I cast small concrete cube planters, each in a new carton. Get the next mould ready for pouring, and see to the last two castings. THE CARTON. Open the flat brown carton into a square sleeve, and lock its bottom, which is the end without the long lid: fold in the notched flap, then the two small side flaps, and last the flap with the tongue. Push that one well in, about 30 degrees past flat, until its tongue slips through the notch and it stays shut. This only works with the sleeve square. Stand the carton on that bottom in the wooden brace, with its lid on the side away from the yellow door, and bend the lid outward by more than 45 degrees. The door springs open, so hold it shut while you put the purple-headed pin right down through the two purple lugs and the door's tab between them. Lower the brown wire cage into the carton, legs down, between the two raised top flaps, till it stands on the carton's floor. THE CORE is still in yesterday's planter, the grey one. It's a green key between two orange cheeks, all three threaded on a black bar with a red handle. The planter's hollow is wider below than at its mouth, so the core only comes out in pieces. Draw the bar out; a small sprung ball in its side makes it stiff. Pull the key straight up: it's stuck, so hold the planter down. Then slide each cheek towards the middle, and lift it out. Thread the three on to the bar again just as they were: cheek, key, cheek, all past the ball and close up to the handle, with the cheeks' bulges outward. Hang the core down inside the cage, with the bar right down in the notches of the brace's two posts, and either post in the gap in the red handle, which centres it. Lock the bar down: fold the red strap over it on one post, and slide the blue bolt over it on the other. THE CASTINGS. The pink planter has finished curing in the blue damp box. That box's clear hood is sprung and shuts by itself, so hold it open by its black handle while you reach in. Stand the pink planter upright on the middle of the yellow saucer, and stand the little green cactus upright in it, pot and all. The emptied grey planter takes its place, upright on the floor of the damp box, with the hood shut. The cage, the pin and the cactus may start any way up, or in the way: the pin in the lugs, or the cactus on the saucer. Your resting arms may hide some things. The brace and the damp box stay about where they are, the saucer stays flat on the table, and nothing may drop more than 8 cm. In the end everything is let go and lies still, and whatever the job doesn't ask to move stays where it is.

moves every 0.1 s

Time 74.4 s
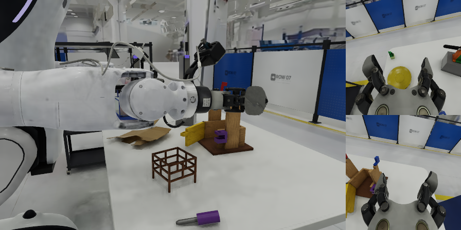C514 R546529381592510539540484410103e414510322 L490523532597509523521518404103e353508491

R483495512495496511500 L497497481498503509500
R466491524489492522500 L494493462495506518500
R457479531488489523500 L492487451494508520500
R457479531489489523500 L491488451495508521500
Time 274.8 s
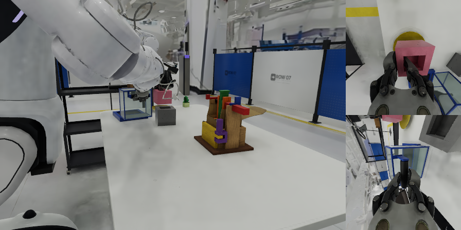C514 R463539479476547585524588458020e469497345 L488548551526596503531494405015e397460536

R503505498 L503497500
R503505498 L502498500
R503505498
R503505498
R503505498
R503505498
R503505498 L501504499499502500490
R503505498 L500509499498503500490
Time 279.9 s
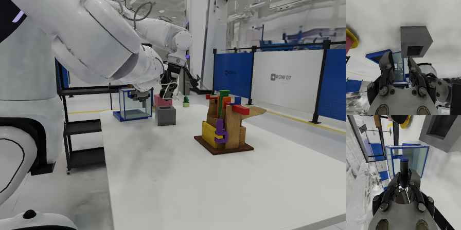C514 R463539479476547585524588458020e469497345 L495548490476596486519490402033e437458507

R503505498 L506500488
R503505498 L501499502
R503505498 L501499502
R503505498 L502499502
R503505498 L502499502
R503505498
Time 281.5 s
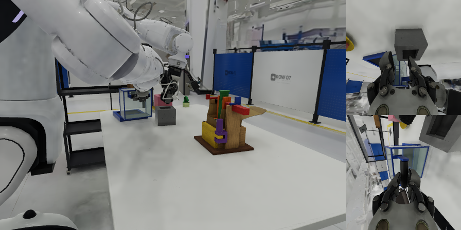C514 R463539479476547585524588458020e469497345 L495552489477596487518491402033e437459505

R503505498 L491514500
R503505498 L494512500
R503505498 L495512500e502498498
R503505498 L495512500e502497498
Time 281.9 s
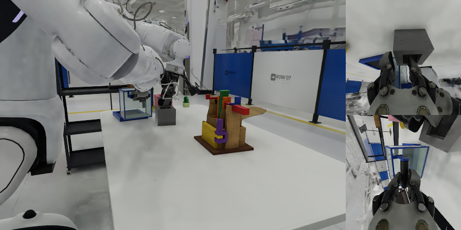C514 R463539479476547585524588458020e469497345 L493557488477596486519490402033e437461506

R503505498 L498507501
R503505498 L499506500
R503505498 L498508499
R503505498 L496509499
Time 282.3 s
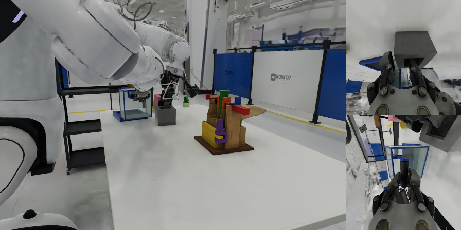C514 R463539479476547585524588458020e469497345 L493559489477596487519491402033e437461505

R503505498 L497507498
R503505498 L497504499500500500467
R503505498 L498502499500500500467e502496499
R503505498 L498501500500500500479e502496499
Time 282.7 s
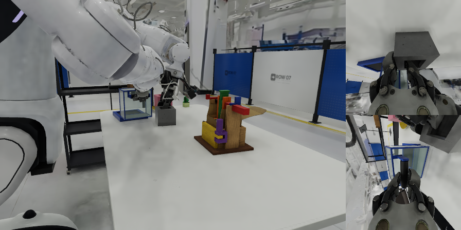C514 R463539479476547585524588458020e469497345 L492560488477596486519491402018e437461505

R503505498 L499501501501501501484
R503505498 L499501500500500501483
R503505498 L499501500500500500483
R503505498 L498501500
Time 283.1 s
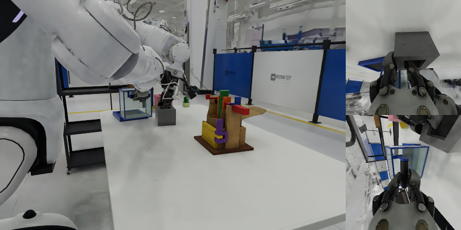C514 R463539479476547585524588458020e469497345 L492560488477596487518491402018e438460504

R503505498
R503505498
R503505498
R503505498
R503505498
R503505498
R503505498
R503505498
R503505498
R503505498
R503505498
R503505498
R503505498 L505487505
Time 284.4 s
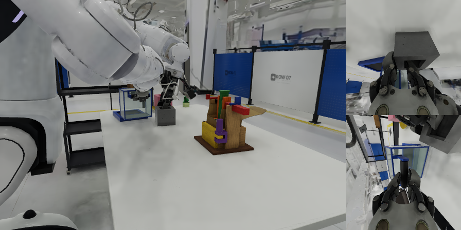C514 R463539479476547585524588458020e469497345 L492560488476596487518491402018e437459505

R503505498 L510474510
R503505498 L513464519500498499490
R503505498 L510462525500497498490
R503505498 L499464536500495498490
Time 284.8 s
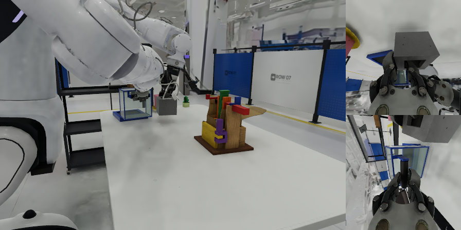C514 R463539479476547585524588458020e469497345 L493549496476596486520491402018e436454509

R503505498 L492465544500493498490
R503505498 L487465550500492499490
R503505498 L487465550500492499490e479473525
R503505498 L486471542500493498490e480475521
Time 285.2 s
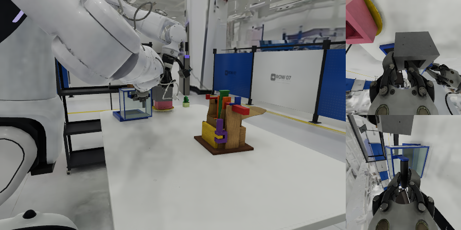C514 R463539479476547585524588458020e469497345 L487538514477596484530491405018e428446519

R503505498 L487476536501494498490
R503505498 L487481528500495499490
R503505498 L481489522499494499490
R503505498 L474495518500493498490
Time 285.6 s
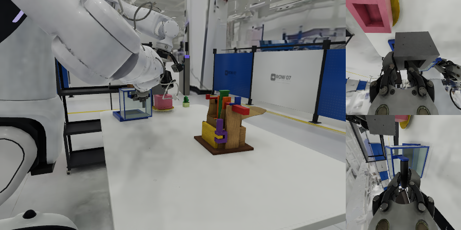C514 R463539479476547585524588458020e469497345 L479533524479596482537491408018e420441526

R503505498 L472498516500494499490e472486518
R503505498 L471501511499495499490e473487515
R503505498 L471504506500494499490
R503505498 L472506503500494499490
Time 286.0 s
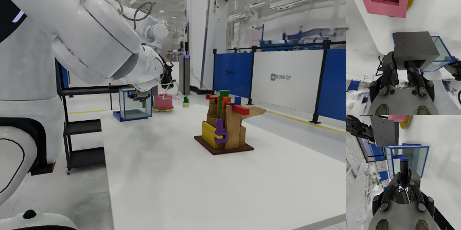C514 R463539479476547585524588458020e469497345 L467536528480596481544491411018e409438532

R503505498 L474510496499497499490
R503505498 L475514490
R503505498 L483509492
R503505498 L484510490
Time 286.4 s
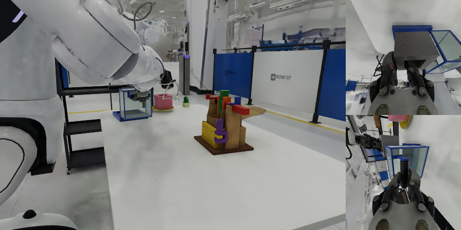C514 R463539479476547585524588458020e469497345 L458541525481596480546491412018e402439536

R503505498 L486512488
R503505498 L483513486
R503505498 L491507492
R503505498 L493505494
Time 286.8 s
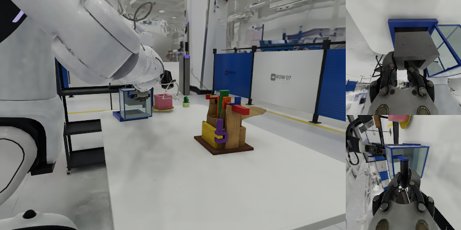C514 R463539479476547585524588458020e469497345 L452545521481596480546491412018e398440537

R503505498 L494506494
R503505498 L493506493
R503505498 L494505494
R503505498 L496503495
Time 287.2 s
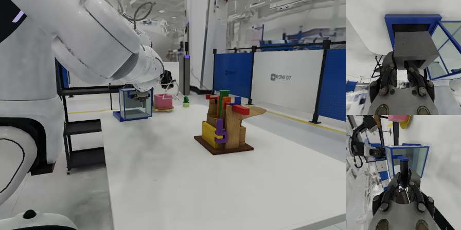C514 R463539479476547585524588458020e469497345 L449548518481596480546491412018e397441538

R503505498 L496503496
R503505498 L497503496
R503505498 L497503496
R503505498 L497502497
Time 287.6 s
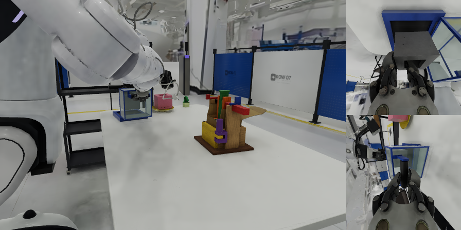C514 R463539479476547585524588458020e469497345 L447550517481596480546491412018e396442538

R503505498 L499501498
R503505498
R503505498 L502499500
R503505498 L503498500
R503505498 L503498500
R503505498 L502498500
R503505498 L502498500
R503505498 L502498500
R503505498 L503498500
R503505498 L503498500
R503505498 L502499500
R503505498 L502499500
R503505498 L502499500
R503505498 L504504500500501499490
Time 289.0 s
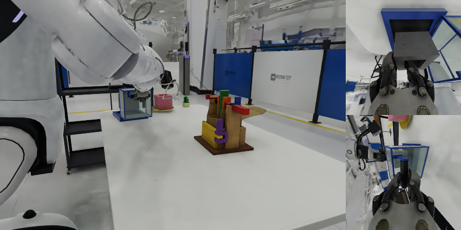C514 R463539479476547585524588458020e469497345 L447550517481596480546491412018e396442538

R503505498 L505509501
R503505498 L503511500500501500490
R503505498 L502509500
R503505498 L502507499500502501490
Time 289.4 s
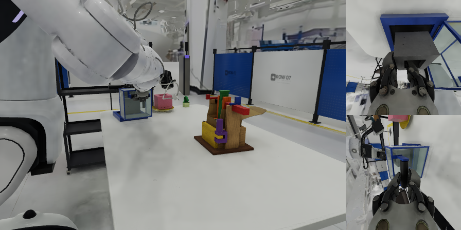C514 R463539479476547585524588458020e469497345 L448554517481596480544490411018e398444537

R503505498 L502507499
R503505498 L502507499
R503505498 L501508500
R503505498 L501505499
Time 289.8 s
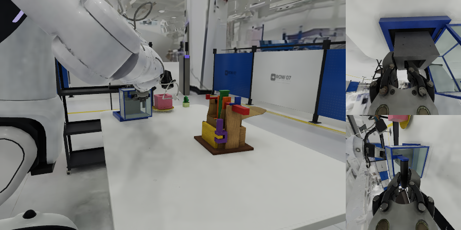C514 R463539479476547585524588458020e469497345 L448557517481596481543491410018e400445537

R503505498 L500502499
R503505498
R503505498 L501500499500500499517
R503505498 L501500499500500499517
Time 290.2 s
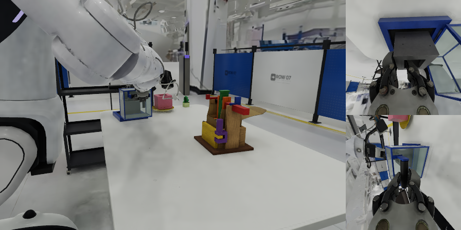C514 R463539479476547585524588458020e469497345 L448557517481596481543491410024e400445537

R503505498 L501499500500499500515
R503505498
R503505498
R503505498
R503505498
R503505498
R503505498
R503505498
R503505498
R503505498
R503505498
R503505498
R503505498
R503505498
R503505498
R503505498
R503505498
R503505498
R503505498 L503484501
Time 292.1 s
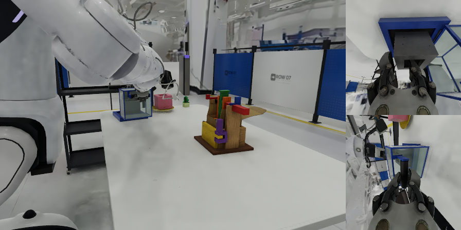C514 R463539479476547585524588458020e469497345 L448556517481596481544491411034e399444537

R503505498 L506467503
R503505498 L510458506
R503505498 L511457507
R503505498 L519464515
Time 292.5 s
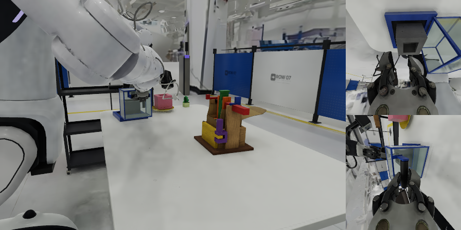C514 R463539479476547585524588458020e469497345 L451541519480596480544491411034e398439537

R503505498 L528471523
R503505498 L538479531
R503505498 L542484534
R503505498 L543488535
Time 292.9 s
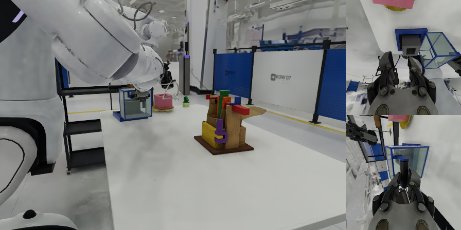C514 R463539479476547585524588458020e470497346 L466532531481596480544490411034e407437533

R503505498 L542490534
R498497507 L543498531504500495500
R493488516 L544506529507498490500
R488483524 L542516527512497482507
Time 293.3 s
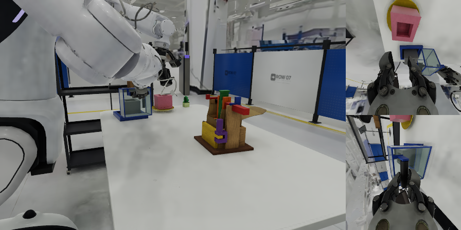C514 R461536483477548585524587457020e470497349 L485531545494599488545492411035e418441528

R486485525 L542523527517495475507
R486490526 L538527524518495473510
R486494526 L536528525518495473506
R485497527 L536531523517496473508
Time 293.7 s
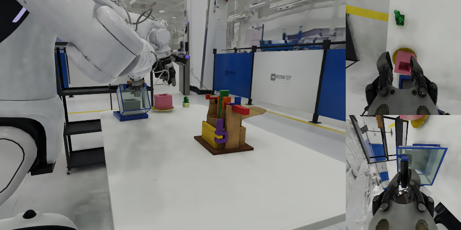C514 R455530495477547585524588458019e469497359 L505538557535593515549496413045e413445530

R485500527 L535532522517496474506
R485503527 L534534522517495474508
R484506527 L535536521517495474506e510556484
R484509526 L517528509509497487500e507540487
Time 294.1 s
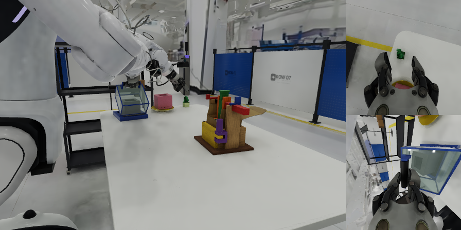C514 R450530505477547585524588458019e466498370 L521544567563567538553497415054e414459528

R484512526 L498522497
R484514526 L498506498
R484515526
R485517524
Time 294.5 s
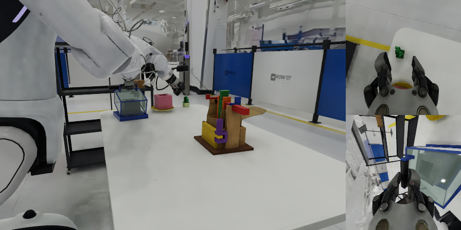C514 R445533516477548585524587457019e461497381 L521549566564567539554497416055e415463527

R486517521
R489515516
R491513512
R494508506
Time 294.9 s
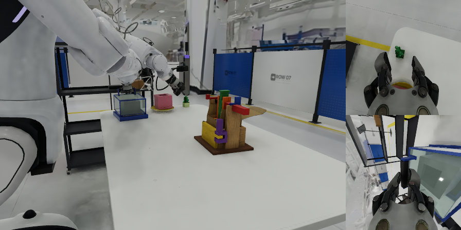C514 R441539524478548585524587457019e456496389 L520549566564567539554498416055e415463527

R496504502
R497501500500499501514
R497501500500499501514
R498501500500499501511
